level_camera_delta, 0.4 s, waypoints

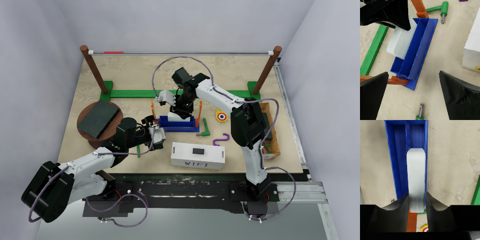R 18 879 504, -39 92 -2, 2 3 100, 24. L -79 859 414, 79 37 49, 31 45 -84, 87. Camera 957, 1 88 48, 100 -1 0

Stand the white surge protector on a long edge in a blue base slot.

R498508510501499500476 L500500500500500500501
